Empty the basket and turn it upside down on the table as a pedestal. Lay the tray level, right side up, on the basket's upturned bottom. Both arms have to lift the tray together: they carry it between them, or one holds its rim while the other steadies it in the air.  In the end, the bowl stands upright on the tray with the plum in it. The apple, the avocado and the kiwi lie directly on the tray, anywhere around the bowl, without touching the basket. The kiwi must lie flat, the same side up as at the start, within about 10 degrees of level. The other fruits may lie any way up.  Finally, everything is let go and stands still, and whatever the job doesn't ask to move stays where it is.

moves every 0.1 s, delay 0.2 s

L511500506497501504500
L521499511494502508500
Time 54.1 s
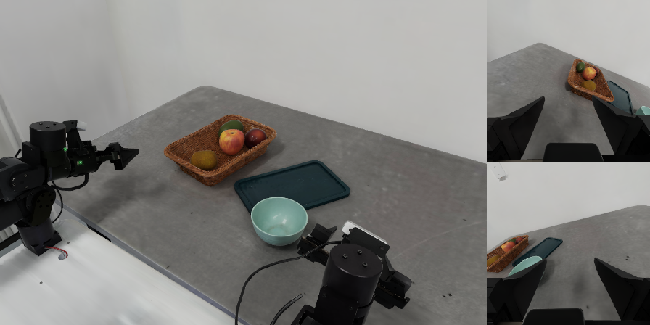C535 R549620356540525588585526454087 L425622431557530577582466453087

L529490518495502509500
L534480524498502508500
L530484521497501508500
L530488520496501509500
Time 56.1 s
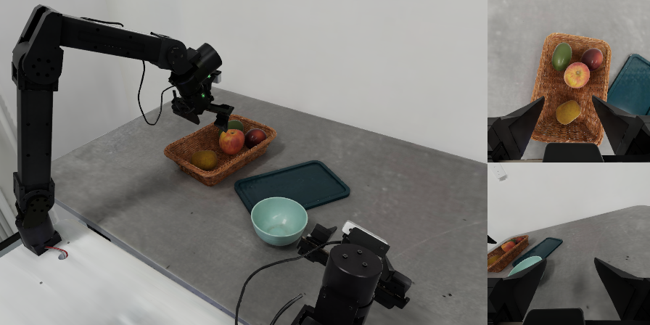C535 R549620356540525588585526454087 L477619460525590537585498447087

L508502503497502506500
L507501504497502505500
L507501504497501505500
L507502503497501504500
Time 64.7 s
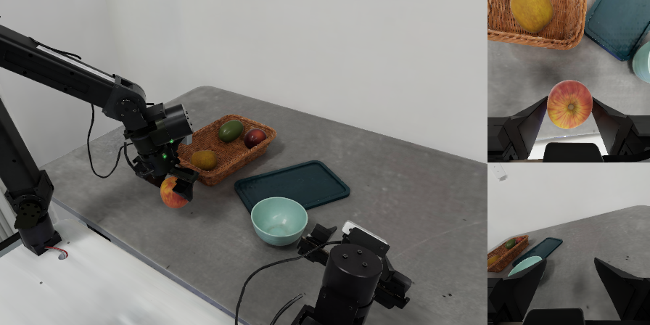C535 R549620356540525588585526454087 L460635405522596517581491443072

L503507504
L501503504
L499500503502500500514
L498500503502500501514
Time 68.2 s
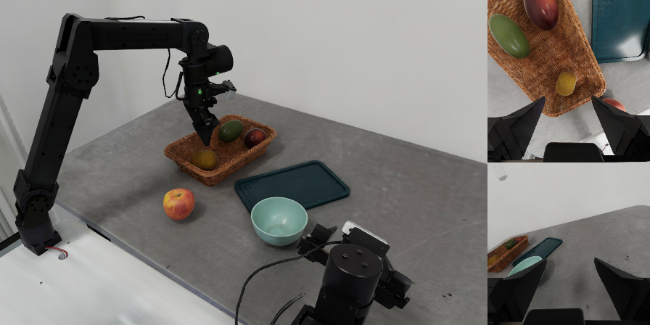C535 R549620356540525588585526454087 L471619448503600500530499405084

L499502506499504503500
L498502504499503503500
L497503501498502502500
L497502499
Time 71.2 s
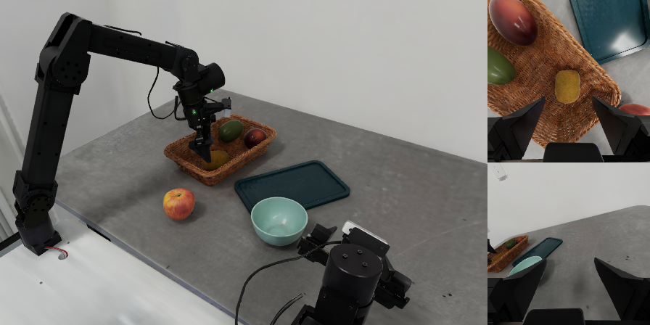C535 R549620356540525588585526454087 L475634449520598499504498400084

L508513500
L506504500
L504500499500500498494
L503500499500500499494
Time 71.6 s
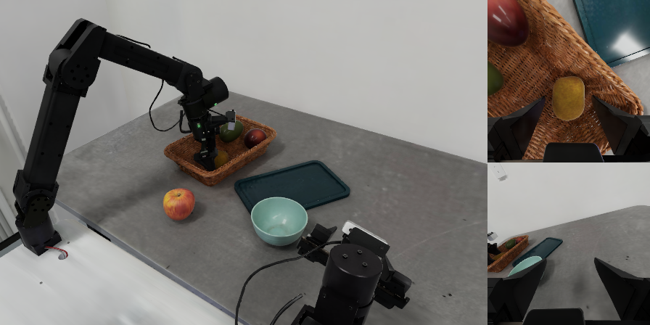C535 R549620356540525588585526454087 L477641449522598499503499400084

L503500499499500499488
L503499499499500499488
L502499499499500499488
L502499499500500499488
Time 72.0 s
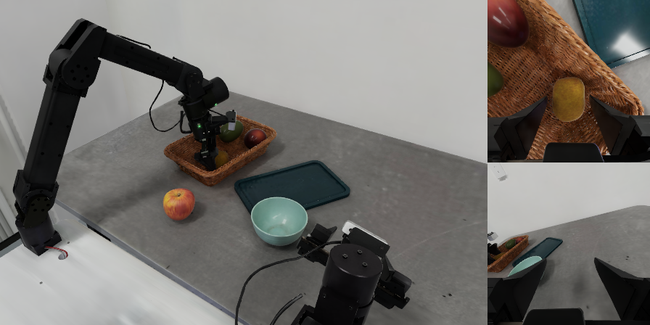C535 R549620356540525588585526454087 L477642449522598499503499400073

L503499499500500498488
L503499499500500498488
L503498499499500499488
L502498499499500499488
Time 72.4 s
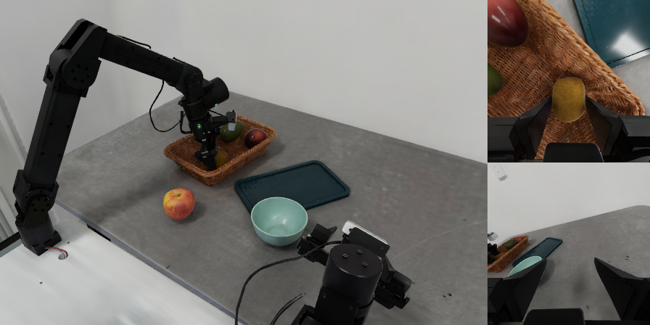C535 R549620356540525588585526454087 L477642449522598499503499400056

L502498499500500499488
L503498499500500498494
L503498500500500498494
L502489500500500498494
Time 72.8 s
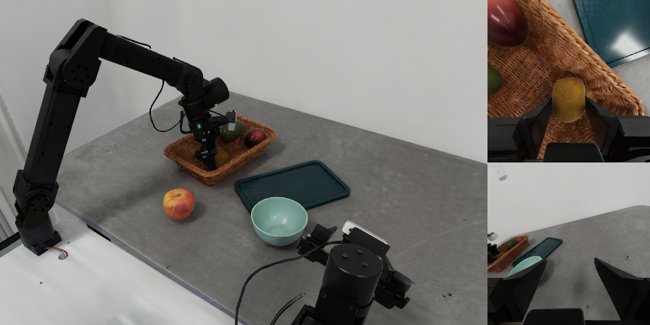C535 R549620356540525588585526454087 L477642449522598499503499400053

L502480499500500498504
L501469499
L501463500
L500467499
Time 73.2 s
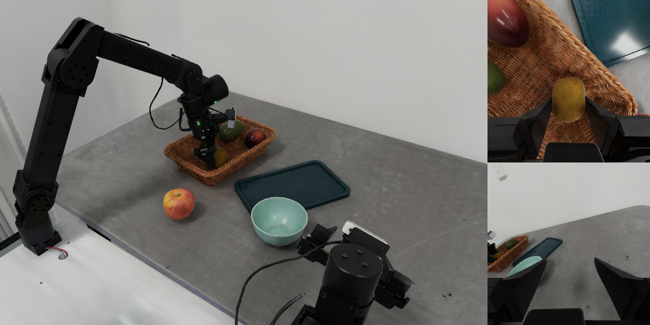C535 R549620356540525588585526454087 L477638449522598499503499400053

L499474498
L499485498
L501492498
L502496499
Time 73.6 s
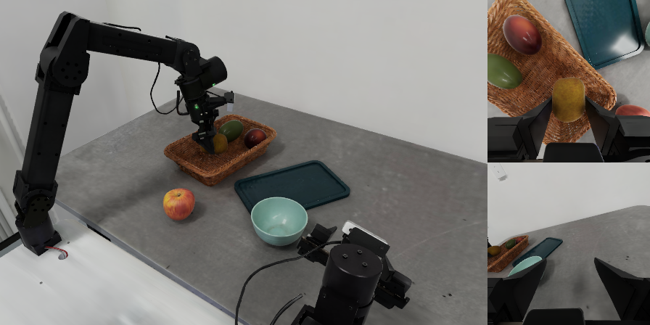C535 R549620356540525588585526454087 L477628449522598500503499400053

L503496499
L503496499
L503496500
L503496500
L503496499
L503496499
L503496500
L503496500
L503496499
L503496499
L492494500500495498500
L480491500500490498500
L470489501500485498500
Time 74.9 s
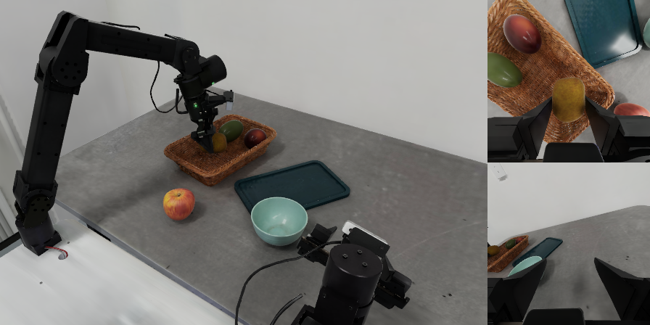C535 R549620356540525588585526454087 L476628449522598499503499400053

L466489502500483498500
L472492502501485499500
L472492502501485499500
L469492501501484499500
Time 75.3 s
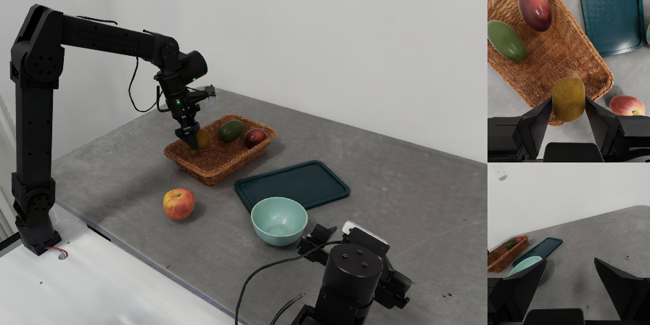C535 R549620356540525588585526454087 L464624448522598502520498402053

L471493502501485499500
L471494503501485499500
L467496502501483499500
L471495502501485499500
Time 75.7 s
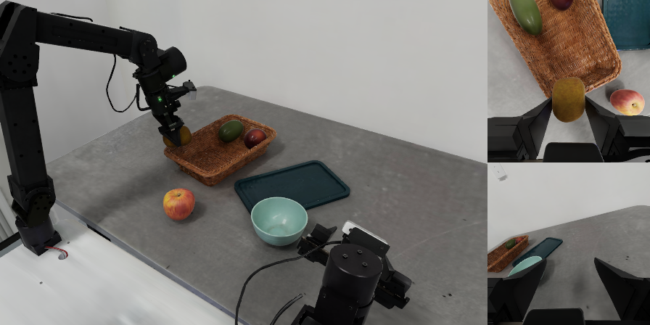C535 R549620356540525588585526454087 L452622448520598507537499407053

L471497502502485499500
L468499501501484499500
L471499502501485499500
L471501503502485499500
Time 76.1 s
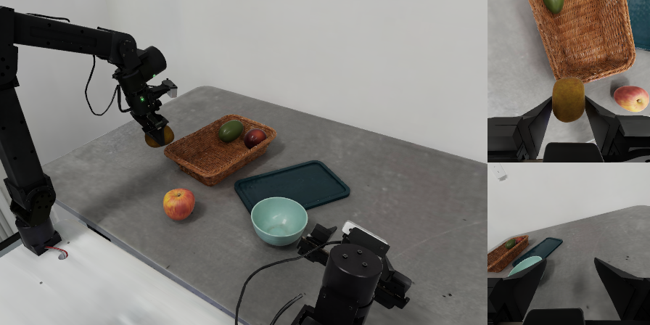C535 R549620356540525588585526454087 L440622447519598510554499416053

L468503502502484499500
L472503503502486499500
L472504503502486499500
L469507503502484499500
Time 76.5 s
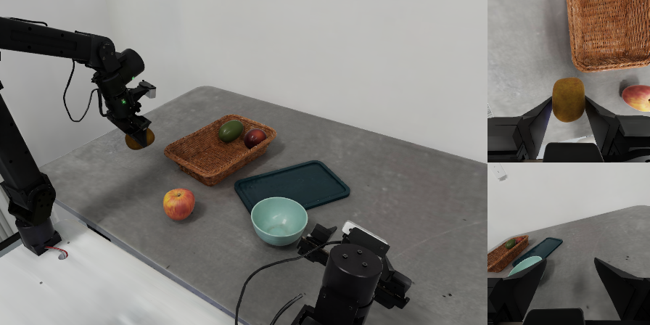C535 R549620356540525588585526454087 L427623447516598514570499428053

L472506503502485499500
L472507503502485499500
L469508503502484499500
L472507503502486499500
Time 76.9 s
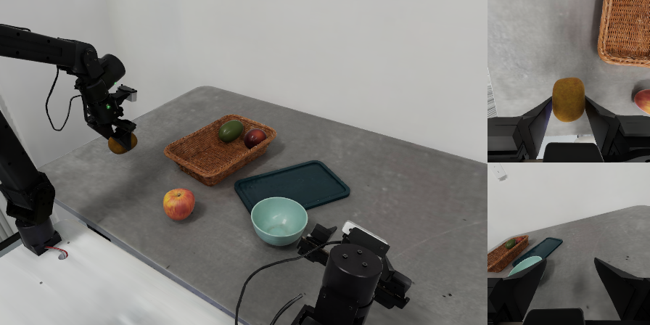C535 R549620356540525588585526454087 L416627447513598517582499442053

L474511503502487499500
L472516504503486499500
L476515503502488499500
L486518505503492499500
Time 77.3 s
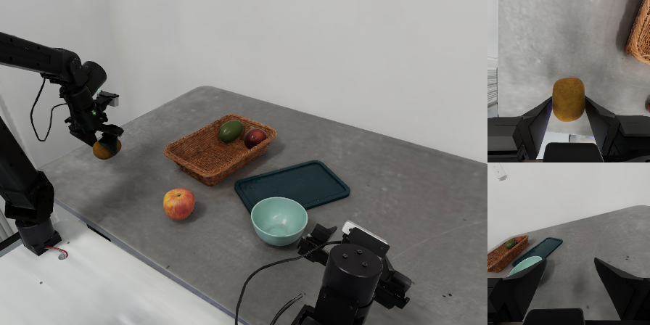C535 R549620356540525588585526454087 L404631446509598519591499458053

L492525505503495499500
L496523504502497499500
L499515506503498500500
L501506506504499500500
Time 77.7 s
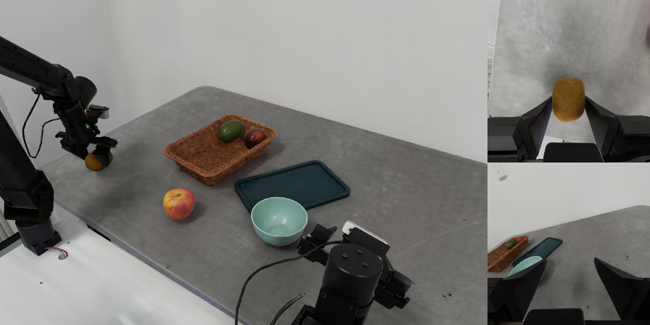C535 R549620356540525588585526454087 L398641445508598519594499467053

L501501504
L501498504502500499514
L501498504502500499514
L500498503502500500509
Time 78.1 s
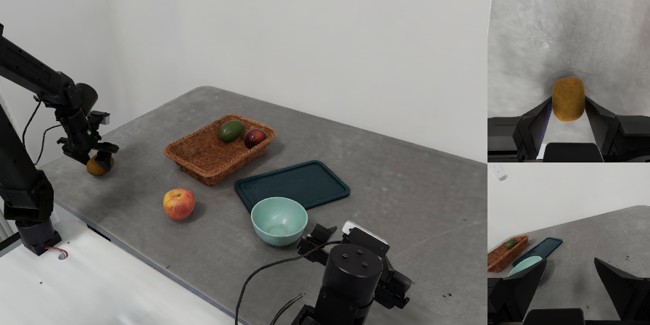C535 R549620356540525588585526454087 L398644446508598520595499468055

L500498503
L500498503
L500498503
L499483499
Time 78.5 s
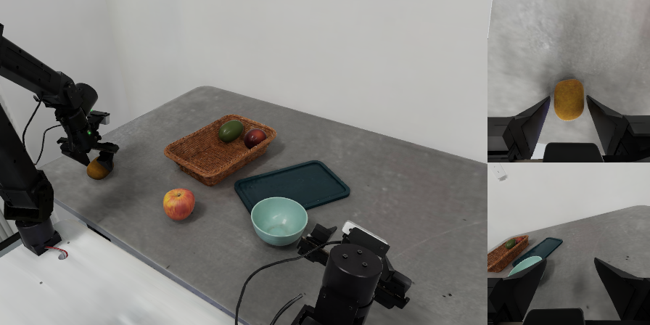C535 R549620356540525588585526454087 L398644446508598520595499468065

L498469496
L504456494501498499500
L511453492500498498500
L524467495500496497500
L533483500500494495500
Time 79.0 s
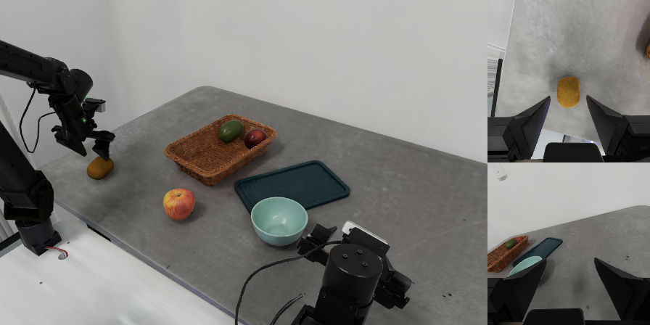C535 R549620356540525588585526454087 L399632445508597522595499468065

L537491505500493495500
L523493506502494497500
L524494507502494497500
L530495509502493496500
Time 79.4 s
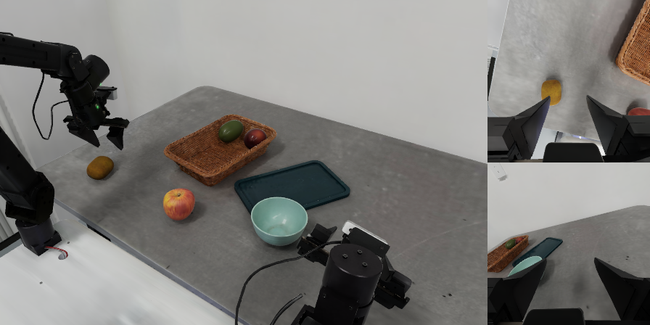C535 R549620356540525588585526454087 L411626445512597521596494471065

L538494512503493495500
L526495510503494496500
L526495510503494496506
L532495511503493496506
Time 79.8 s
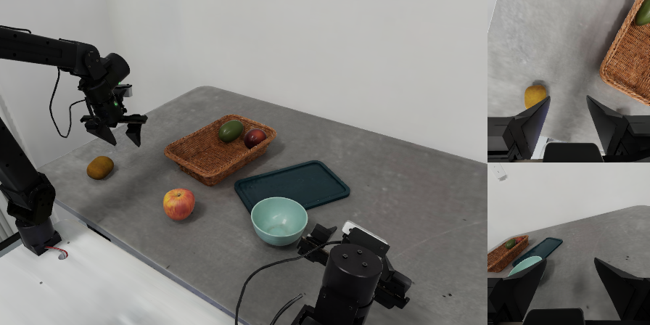C535 R549620356540525588585526454087 L422625446515596522597491477065

L539494513504493494500
L527495511504494496500
L526495510503494496500
L532494511503493496500
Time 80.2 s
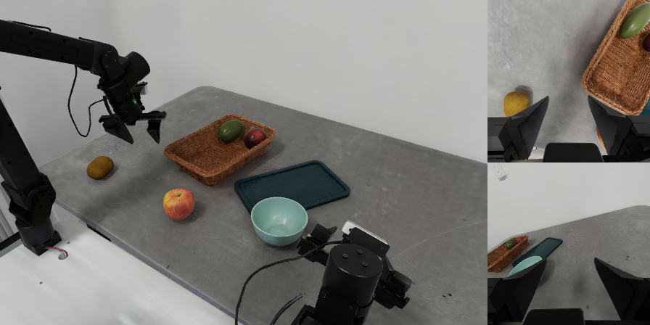C535 R549620356540525588585526454087 L433625449518596524597486482071

L539494512503493495500
L527495510503494496500
L526495510503494496500
L532494512503494495500
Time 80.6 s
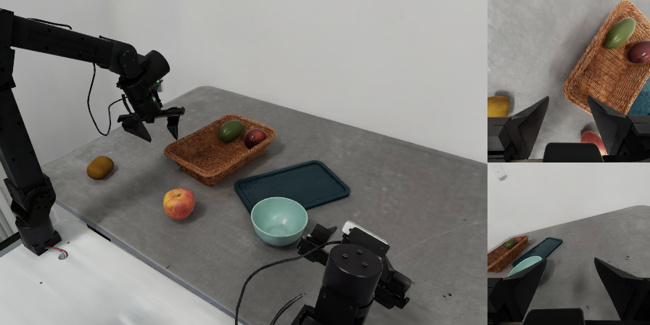C535 R549620356540525588585526454087 L445624451520595526598483487071

L539494512503494494500
L527495510503494496500
L527495510503494496505
L532495511503493496505
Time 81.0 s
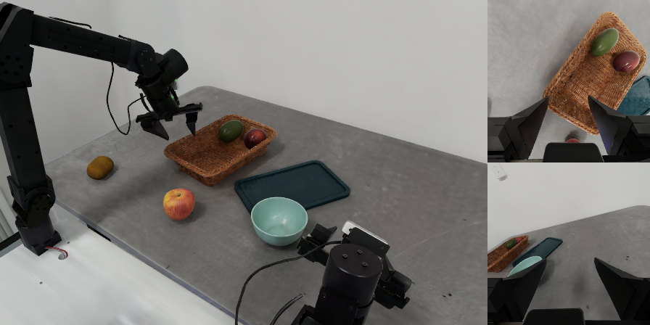C535 R549620356540525588585526454087 L456624454523593528597478492071

L538495511503493495500
L527496509502495496500
L526495510503494496500
L532495511503494496500
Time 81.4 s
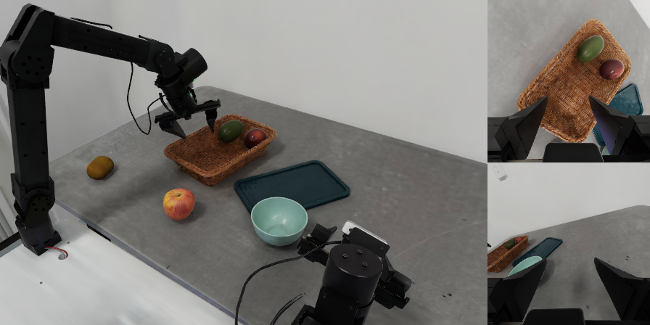C535 R549620356540525588585526454087 L468624457525592530597474498075

L538495511503494495500
L526496508502495496500
L524496509502494497500
L528496510502494497500
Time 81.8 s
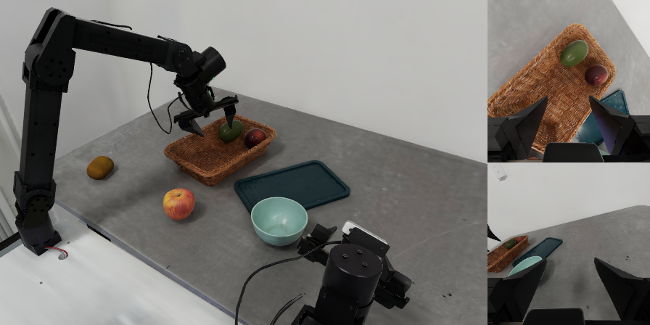C535 R549620356540525588585526454087 L480623459528590533595469503075

L528497509502494497500
L522498506502495497500
L515498506502496498500
L513498506502497498505
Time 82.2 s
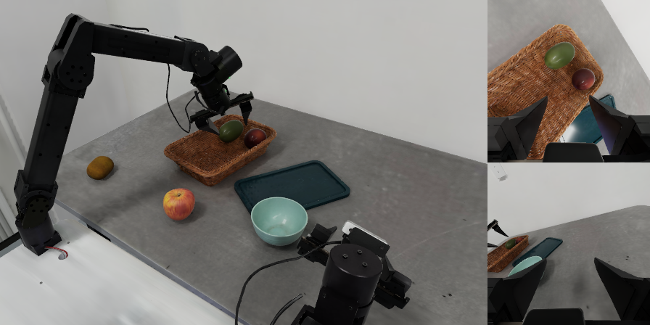C535 R549620356540525588585526454087 L490623462530589535594465507075

L511497506502497499505
L510498505502497499500
L508498504501497499500
L508499504501497499500
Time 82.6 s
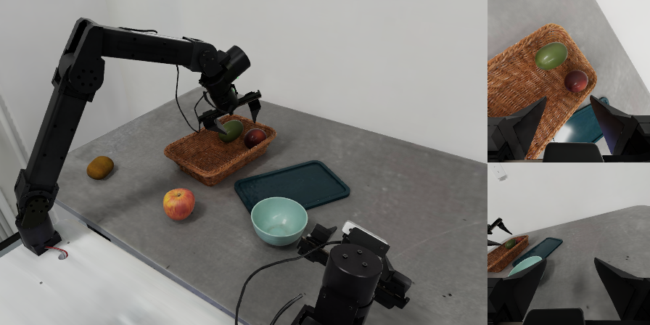C535 R549620356540525588585526454087 L495622463531588536593463510079

L508499504502497499500
L508499504
L506498504
L503498504
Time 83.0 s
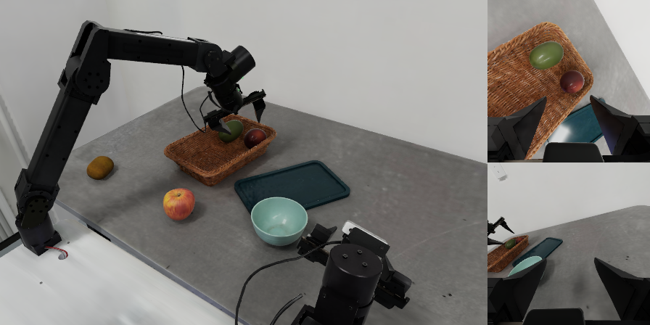C535 R549620356540525588585526454087 L498623464532587537592462511079

L500498503
L500499503
L500499503
L500499503
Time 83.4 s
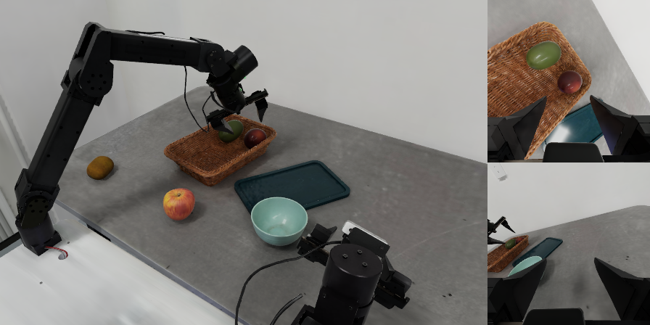C535 R549620356540525588585526454087 L499622464532587537592462511079

L500499503
L500499503
L500499503
L500499503
L501499502
L501499502
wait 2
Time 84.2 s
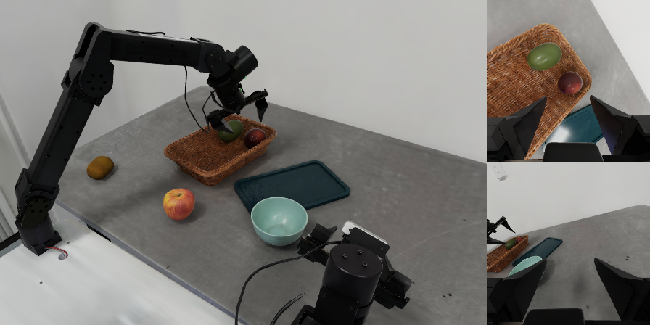C535 R549620356540525588585526454087 L499622464531587538592462512079

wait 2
L503503502500496499500
L505507502500491498500
L507510502501488498500
L508511502501487498500
L509514505501487498500
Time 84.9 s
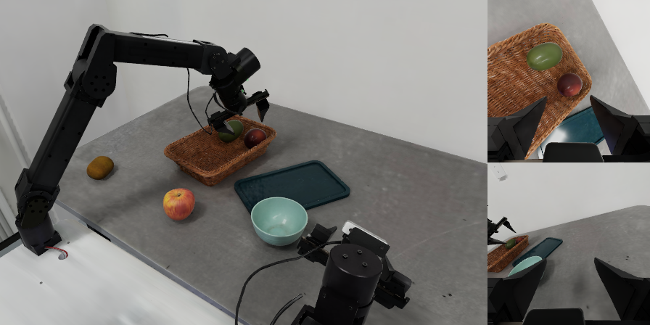C535 R549620356540525588585526454087 L500624465529586541590461518079

L509518507501486498500
L509524512501490498500
L509529515500494499500
L508527516500497499500
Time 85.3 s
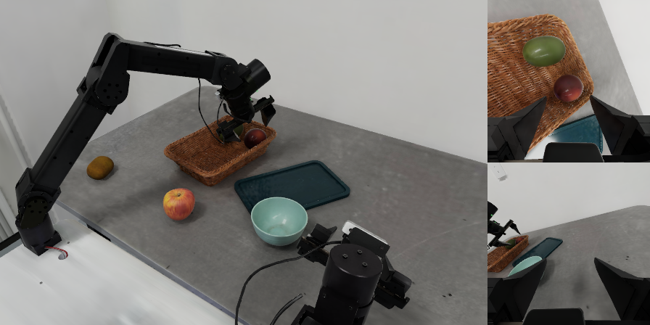C535 R549620356540525588585526454087 L504630467524585546586459531079

L505523515
L503511508
L502503503
L501500501500501500494
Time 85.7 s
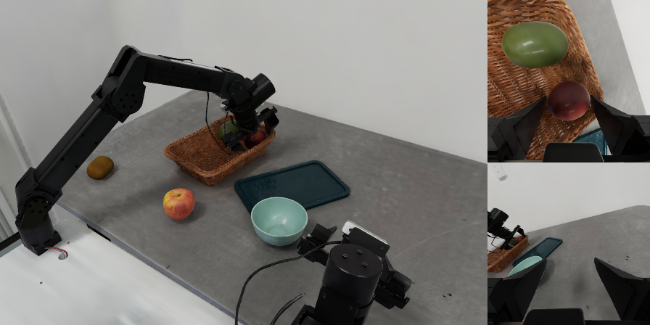C535 R549620356540525588585526454087 L506640472522585547584459535079

L501500500500501500494
L501501500500501500488
L500501500500500500488
L500501499500500500488
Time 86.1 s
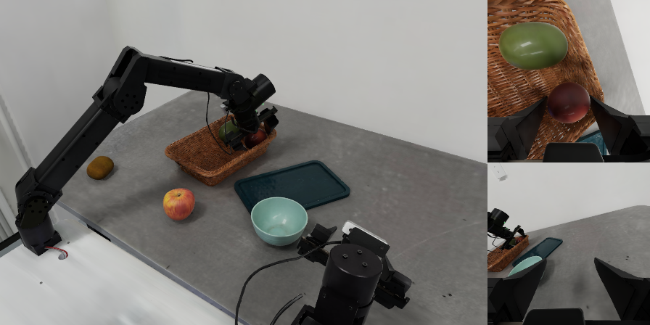C535 R549620356540525588585526454087 L507640473523585548584458535072

L500501499500501500488
L500501499500501501494
L500501499500501501494
L498493497499500501494
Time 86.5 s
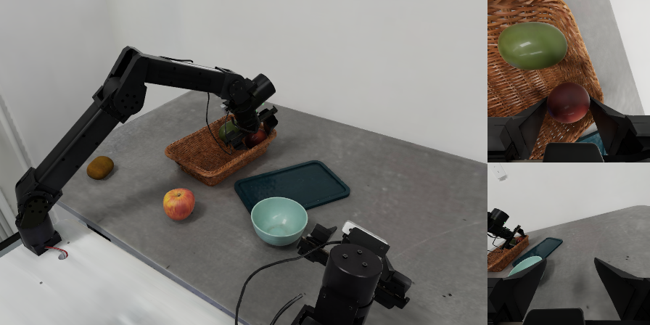C535 R549620356540525588585526454087 L507640473523585548584458535069

L498484496499500501504
L497473494
L497465493
L497467494
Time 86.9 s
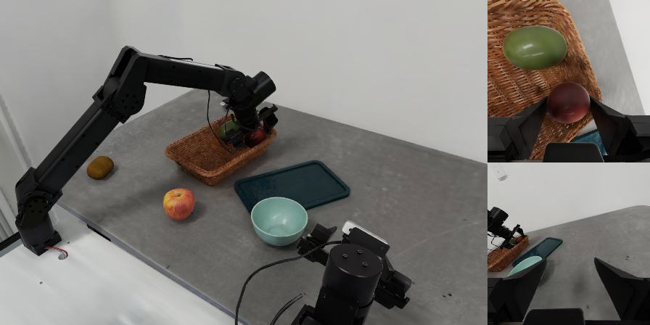C535 R549620356540525588585526454087 L506638472522585547584459535069

L497473495
L496486496
L497494497
L499496498
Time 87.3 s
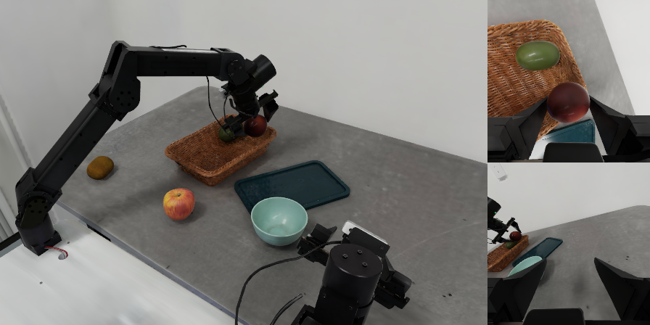C535 R549620356540525588585526454087 L506627471523585547584458535069

L500496499
L500496499
L499497500
L499497500
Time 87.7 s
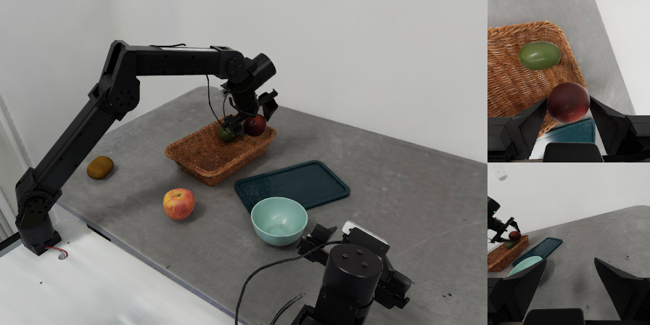C535 R549620356540525588585526454087 L506627470522585547584459535069

L499497500
L499497499
L499497499
L499497500
L499497500
L499498499
L499498499
L499497500
L500490492501505502500
L501483484500510504500
L503480472500515506500
L505482464500518507500
L504489472499514505500
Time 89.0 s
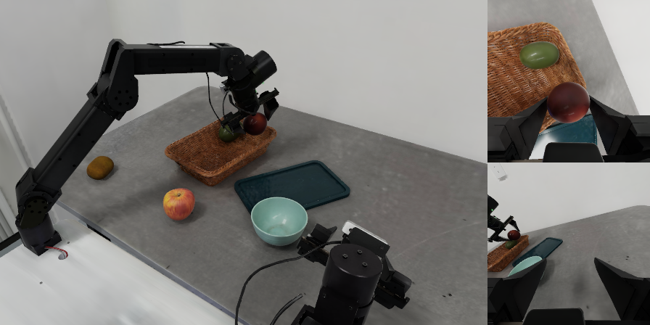C535 R549620356540525588585526454087 L506623467523586546588461529069

L503495471499514506500
L501497467499516507500
L501495470499514506500
L504495466499514505500
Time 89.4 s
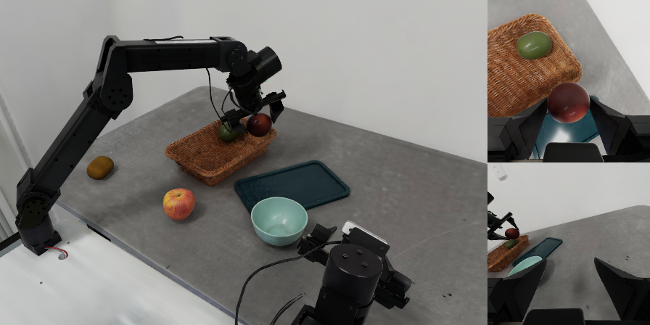C535 R549620356540525588585526454087 L508620457524588542594468513069

L503498464499515506500
L501498469499514506500
L503498466499515506500
L503499463499515506500
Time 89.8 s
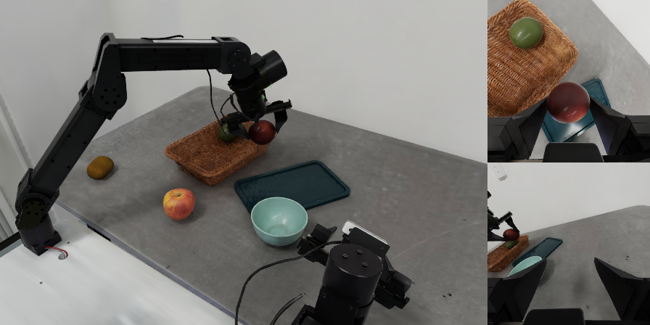C535 R549620356540525588585526454087 L510618445525590537597474496069

L501499468499513505500
L502499465498514506500
L502500464499516507500
L502500469499514506500
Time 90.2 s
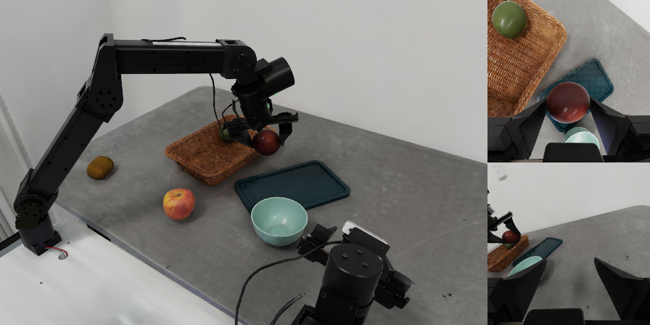C535 R549620356540525588585526454087 L512618433525591532596481480069

L503503466499515506500
L503504464498515507500
L502504469499513506500
L502505466498514506500
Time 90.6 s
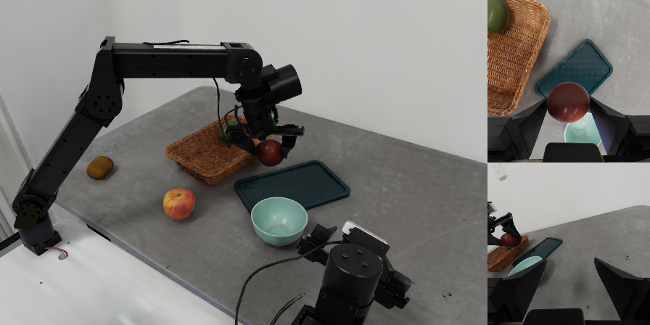C535 R549620356540525588585526454087 L514618421524593527592487463069

L502506464499516507500
L501507469499514506500
L501510467499514507500
L502511466498515507500
